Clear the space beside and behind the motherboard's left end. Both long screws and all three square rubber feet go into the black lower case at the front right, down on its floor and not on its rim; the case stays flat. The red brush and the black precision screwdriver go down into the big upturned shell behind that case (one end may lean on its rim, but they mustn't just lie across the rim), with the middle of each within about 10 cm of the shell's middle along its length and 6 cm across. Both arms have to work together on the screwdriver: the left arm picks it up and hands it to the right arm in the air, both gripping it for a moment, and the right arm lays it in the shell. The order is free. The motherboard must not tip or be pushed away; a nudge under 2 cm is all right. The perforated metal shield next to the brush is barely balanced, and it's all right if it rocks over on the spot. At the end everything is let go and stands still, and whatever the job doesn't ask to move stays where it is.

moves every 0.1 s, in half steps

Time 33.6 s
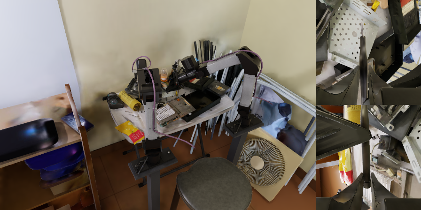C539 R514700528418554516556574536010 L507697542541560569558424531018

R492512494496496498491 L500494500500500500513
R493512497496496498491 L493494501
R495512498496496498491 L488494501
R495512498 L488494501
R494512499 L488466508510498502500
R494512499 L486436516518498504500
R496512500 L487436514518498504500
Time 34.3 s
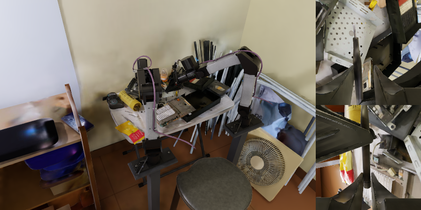C539 R513699527417554516555575537010 L507696543542559569558424530025

R496512498 L476432505516500503500
R497514497495496496491 L468424494516500503500
R509494504495496496491 L465416491515508511500
R524476511495498496491 L462412487518514519500
R535454520501494492491 L460414486521524527491
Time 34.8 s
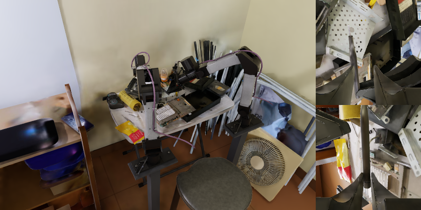C539 R516702526421560512560573534010 L505691541543562566560426530023

R538420537509494495491 L456428480519528535491
R534412557516490498491 L452454474518532539494
R532426569521488498491 L452470476517532540500
R536458575520486494491 L452488474514534541500
R536478575520484489491 L453498477514534541500
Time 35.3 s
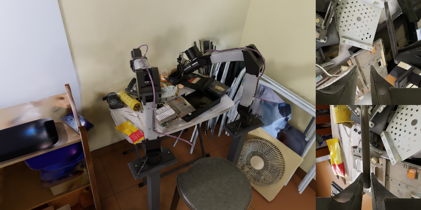C539 R526693537426566514565566537010 L501686536544567559577438514016

R534492576519482487491 L453508479512534542500
R533504578515482485491 L451516478509532543500
R535508577514482482491 L450522480506530544500
R536506580516482483491 L448524479506530544500
R534502581517482486491 L447526481506530544500
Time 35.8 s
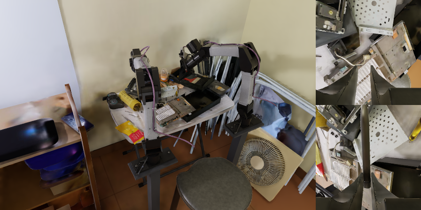C539 R535694552434574515571554545010 L498690530541575551589454495016

R536504582517482486491 L450526480505530544500
R536508580515484485491 L452530481504530546500
R538510581516484483491 L454534480502532545500
R538510581514484482491 L459540479500532544500
R540510586515484481491 L465546476498532543500
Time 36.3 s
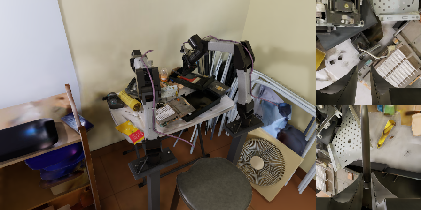C539 R543696566442580515573543553010 L494694527533582547594475477016

R543514589517486481491 L468554473496532544500
R545516590518486480491 L469558471494532543500
R548516587516488479491 L470556478496532544500
R548518587516488479491 L471554481496530542500
R550518588517488477491 L471554481496530544500
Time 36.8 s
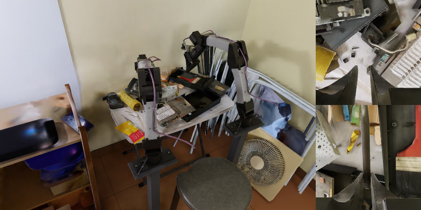C539 R551698581451586518574529560010 L493704524523589540591495458016

R552520589515488476491 L471556481494530543500
R551528586515488476491 L472552483495526540500
R552536585515488476491 L472548485495522535500
R548554574513488475491 L464548484492510527500
R545566566513490475491 L457548483492500523500
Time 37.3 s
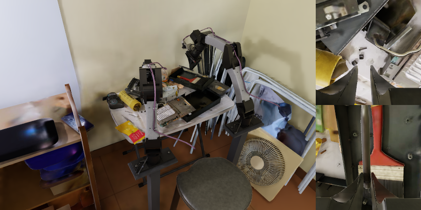C539 R559703595462590523573514567010 L492712523512592537584511446016

R537580549511490476491 L455544482493494516500
R530586540511490476491 L459540479493494515500
R527598519505492478491 L464532482495494511500
R525608507501494478491 L467528481493494510500
R522596495495496482491 L469526482494494508500
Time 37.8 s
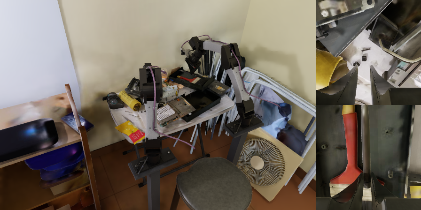C539 R562717601469591529571501570010 L490717523508593537584514447016

R520574494494498489491 L468526483494494508500
R513562495495498491491 L471522482492494507500
R514558493494498493491 L471518482493494506500
R514550493494498493491 L472514483495496506500
R513540490494496493491 L472512483495496506500
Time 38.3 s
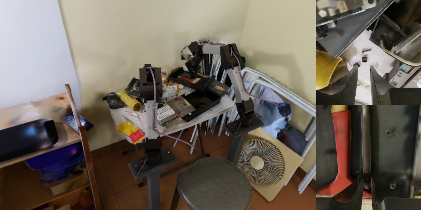C539 R563724601471591529571500570010 L490719523507593537584514447016

R511528496495496496514 L472512483495496506500
R511528494494498495512 L472512483495496506500
R511526494494498495510 L474512484495496506500
R511524496494498493500 L474512484495496506500
R511524496496498494500 L472512483495496506500
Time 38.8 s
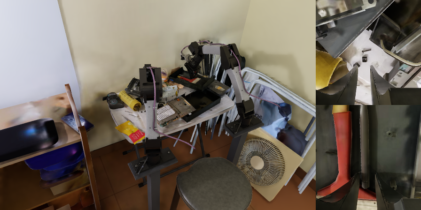C539 R563724601471591529571500571021 L490719523507593537584514448016

R512524497496498494500 L474512484495496506500
R508496506501498498500 L474512484495496506500
R502468516506498501500 L474512484495496506500
R498450523510498502500 L474512484496496505500
R498424523510498502500 L474512484496496505500
R500408520508498501500 L477508488496496505500
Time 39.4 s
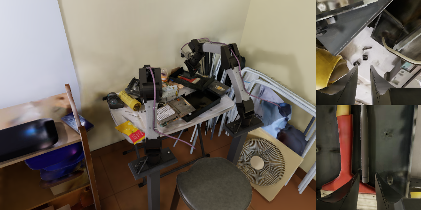C539 R562718602470590530571500571021 L489720522506593536584514448016

R509400519509502504500 L483506490
R515406520511504505500 L483506490
R520420513508506506500 L484506491
R522432514508506506500 L484506491
R527434519511508509500 L484506491
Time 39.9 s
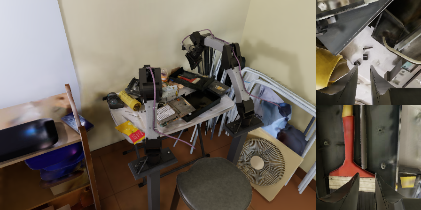C539 R563707603469589533572499570021 L489720522506593536584514448016

R530434516511510509500 L484506491
R529434513511510509500 L484506491
R526442510508508510500 L486506492
R523454508507506510500 L490504493
R519462506505506509500 L495502496
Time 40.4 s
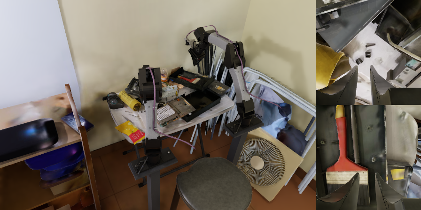C539 R567700605468586539575498566021 L487720521504594535585515450016

R515476505505504509500 L497502497
R514486502503504508500 L497502497
R516494498501502507500 L497502497
R514492498
R512488497
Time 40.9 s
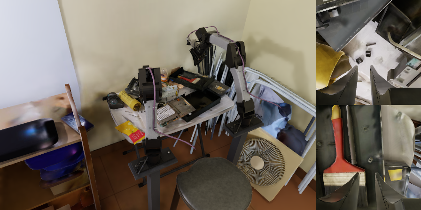C539 R568701606467585540576498565021 L486720521504594535585515449016

R508482497
R507480499
R507480499
R507480499
R507480499
R507480499
R507480499
R507480499
R507480499
R507480499
R507480499
R507482499
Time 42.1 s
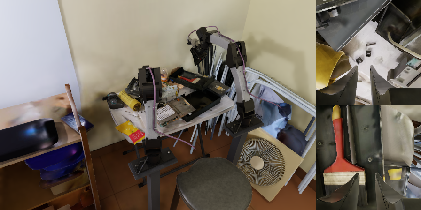C539 R569699606466585541576499565021 L486721521504594535585515449016

R505490498
hold
R501504498
R501506498
R501506498
R501506498
R501506498
R501506498
R501506498
R501506498
R501506498
R501506498 L501516498
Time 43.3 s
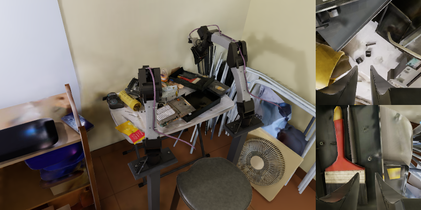C539 R569697606465584542576500565021 L486721521504594534585515449016

R501506498 L502532496
R501506498 L501538498502498501500
R500504500 L500534500
L500530500500496500500
L501524503
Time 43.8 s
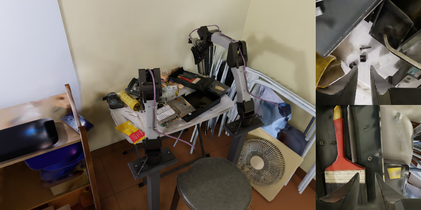C539 R569698606465584541576500565021 L486727519504594534585515449016

L500522504
L500520504
L503520503
L502520505
L502518505
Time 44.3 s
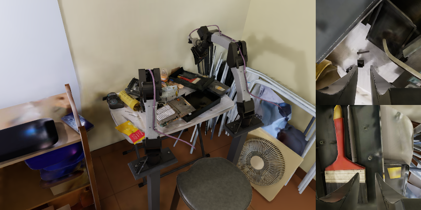C539 R569698606465584541576500565021 L486730519503594535585516449016

L502514505
L502514501
L502514501
L502514501
L502514501
L502514501
L502514501
L502514501
L502514501
L502514501
L502514501498496499483
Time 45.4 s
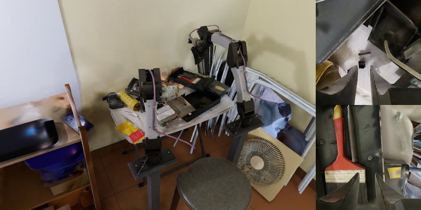C539 R569698606465584541576500565021 L486730519503594535585516449012

L502514501498496499483
L504514500499496497493
L504512500499496497493
R500504500 L504512500498496499493
R500504500 L504512500
R500504500 L504512500
R500504500 L504512500
R500504500 L504512500
R500504500 L503512499
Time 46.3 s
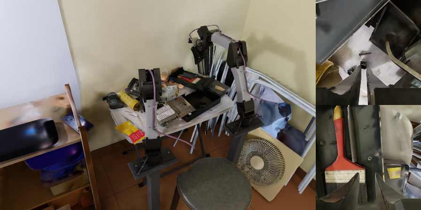C539 R569697606465584541576500565021 L486730519503593535585516451007

R500504500 L503512499
L503512499
L503512499
L503512499
L503512499
L500484515506500501493
L499456532513500499493
L499428532513500499493
L500400533513500499493
L513372534514498498493
